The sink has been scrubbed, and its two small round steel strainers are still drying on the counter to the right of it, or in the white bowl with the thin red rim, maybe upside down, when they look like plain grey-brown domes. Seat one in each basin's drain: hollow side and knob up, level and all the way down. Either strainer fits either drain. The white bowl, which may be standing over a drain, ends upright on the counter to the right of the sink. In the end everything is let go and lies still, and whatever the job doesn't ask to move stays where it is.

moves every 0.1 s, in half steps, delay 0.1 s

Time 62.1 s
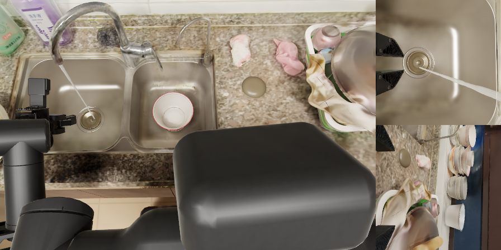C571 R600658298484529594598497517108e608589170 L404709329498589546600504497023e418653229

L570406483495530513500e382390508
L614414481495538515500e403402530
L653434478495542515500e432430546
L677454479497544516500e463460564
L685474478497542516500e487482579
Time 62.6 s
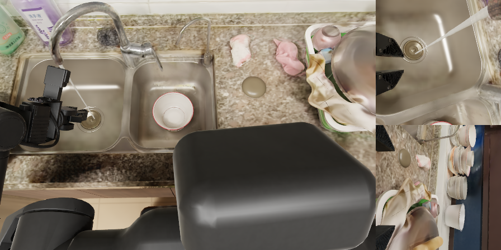C571 R600658298484529594598497517108e608589170 L422695328501589545596512475023e402639233

L674490482497538514500e499490589
L661498488496536509500e508492597
L646500491497532507500
L635498495498530510500
L644500493498530508500e551504605
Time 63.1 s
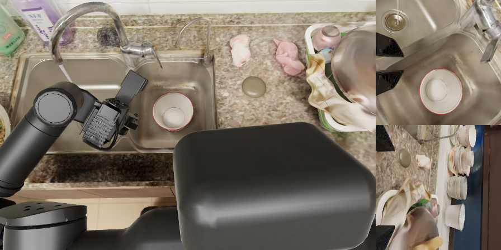C571 R600658298484529594598497517108e608589170 L461692324503591542583521448023e404638254

L640512494498532508500e560500603
L631522495498534512500
L596564498498534512500
L561604501498536510500
L523614494496528509500e523518498
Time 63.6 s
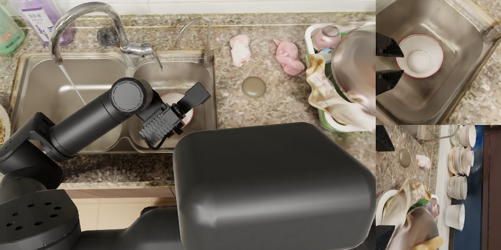C571 R600658298484529594598497517108e608589170 L491702325507591541562528427023e420642274

L507604493495522507500e492486511
L494574499499518506500
L496552497499512504500
L499528496499506504500
L499508496e498490510
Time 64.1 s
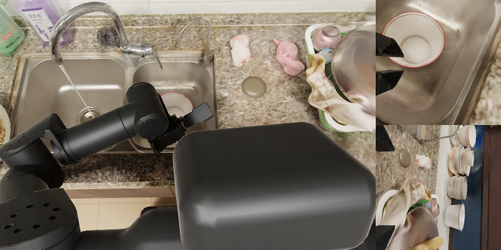C571 R600658298484529594598497517108e608589170 L493722325508592538549529418023e422642275

Le496490509
hold
hold
hold
hold
L505524505500500498514
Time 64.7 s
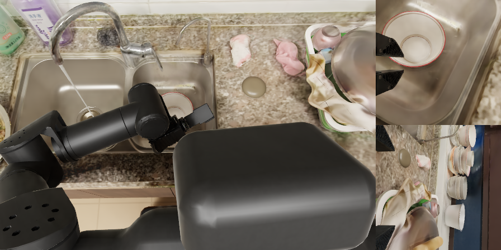C571 R600658298484529594598497517108e608589170 L493723324508592538548530417023e422641277

L510546512502500498514
L511562516502500500511
L515566519
L509556518
L505544515
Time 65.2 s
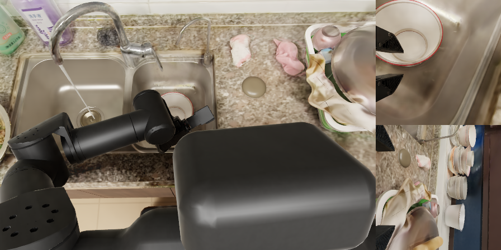C571 R600658298484529594598497517108e608589170 L495736329509592539549530418037e425643277

L507536516
L506532513
L505516507
L504504503
L506498501
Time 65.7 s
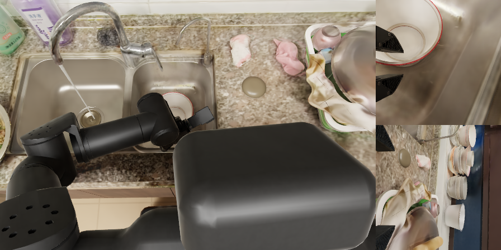C571 R600658298484529594598497517108e608589170 L495743332508592539549530418037e429644279

L504498501
L504500501
L504500501
hold
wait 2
L500500500500500500462
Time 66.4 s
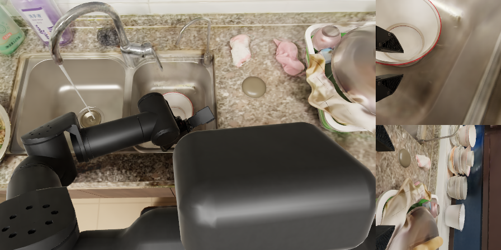C571 R600658298484529594598497517108e608589170 L496743332508592539548530418037e429644279

L500500500500500500462
L500500500500500500474
L500500500500500500492
L500500500500500500492
L500500500500500500492
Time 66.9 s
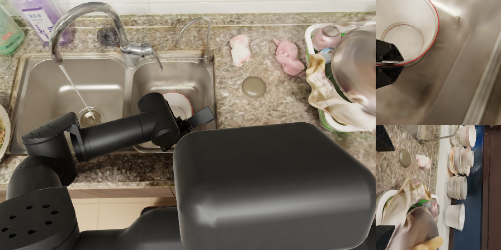C571 R600658298484529594598497517108e608589170 L496743332509592539548530418008e429644279

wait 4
L500468498
L499436496496500501492
L496402487498510500492
L494382477502518500492
L492376468502522500492
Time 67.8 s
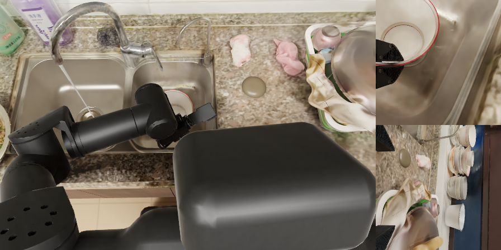C571 R600658298484529594598497517108e608589170 L495729328510593536544528415008e425640280

L496372469502524498492
L492370476504532499492
L496368481504540499492
L501372486504544501492e457382543
L510378488504546501492e466368540
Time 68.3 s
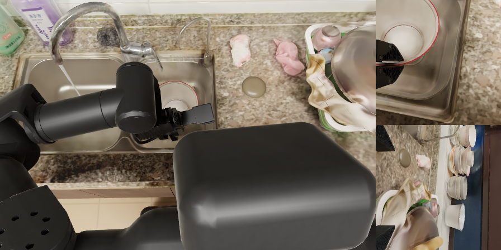C571 R600658298484529594598497517108e608589170 L495697318521593530518527405008e415625285

L531412490506546501492
L550446485506546501492
L573478471502548500492
L585492473504548501492
L588502468502548502492
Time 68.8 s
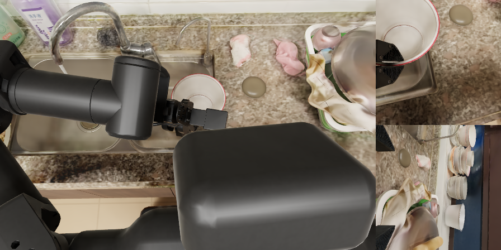C571 R600658298484529594598497517108e608589170 L509682313532592521477529407008e416602295

L587504470502546502492
L589504472502546500492
L591506473500546500492
L584508475500544502492
L580508477502542502492
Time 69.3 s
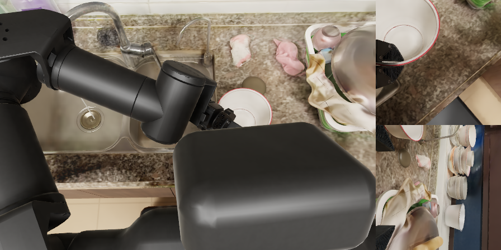C571 R600658298484529594598497517108e608589170 L533682304538592505440529425008e433594305

L558522485502530500492
L536538491500516500492e533532506
L513544494e514542501
L506540491
L501532496
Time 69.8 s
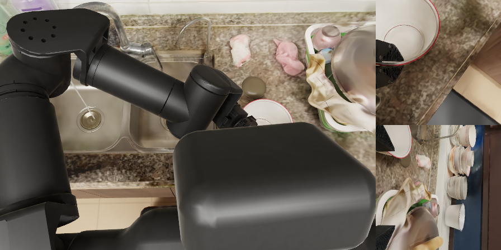C571 R600658298484529594598497517108e608589170 L544689302538592499427529438008e444596308

L500526498
L501516496
L501506496e496514497
hold
hold
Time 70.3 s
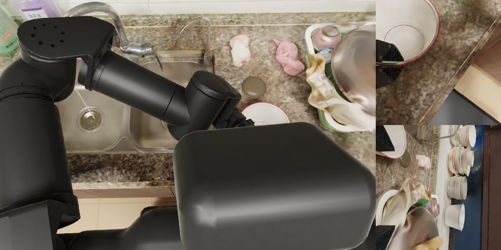C571 R600658298484529594598497517108e608589170 L544693301538592498427529438008e444599308

hold
hold
R500500500500500500466 L500500500500500500526
R500500500500500500466 L500500500500500500526
R500500500500500500470 L500500500500500500521
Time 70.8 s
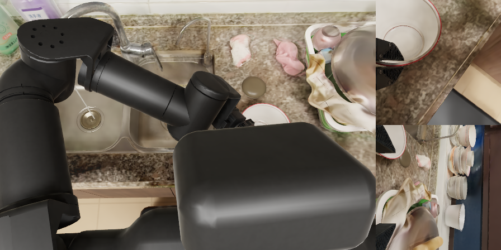C571 R600658298484529594598497517097e608589170 L544693301538592498427529438019e444599308

R500500500500500500484 L500500500500500500508
L487470502
L475440501
L463422511e443466487
L455418514e432466481
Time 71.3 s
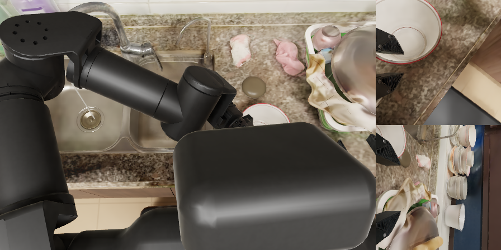C571 R600658298484529594598497517075e608589170 L540686301538593497427528438033e439596307

L459442514488490488500
L469464514476480477500
R500498500 L460486517468474476500
L459490521468474474500
R477506522496492499500 L453494524468474474500
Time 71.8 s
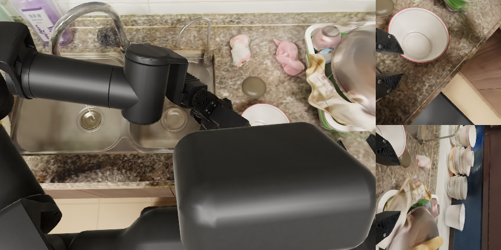C571 R600658298484529594598497517075e609589172 L530675304552584488440526424033e417597297

R454514546492486498500 L453494524468474474500
R427516574489476496500 L453496524466474473500
R410518589487470495500 L453496524466474473500
R400514597487466495500 L450498525466474475500
R400514599487466493500 L451496523468474476500e468530445
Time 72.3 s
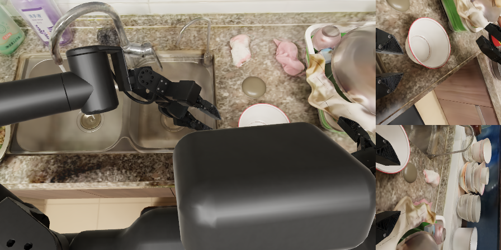C571 R585666312470542586594498534075e625596186 L518672309575563480464512408033e401604280

R401514601489466494500 L450496525468474474500e473530448
R405516602489466494500 L451496523466474473500
R434522581478476488500 L451500523466474475500
R460520562471486480500 L451498523468474476500
R475512546468494476500 L451498523468474476500
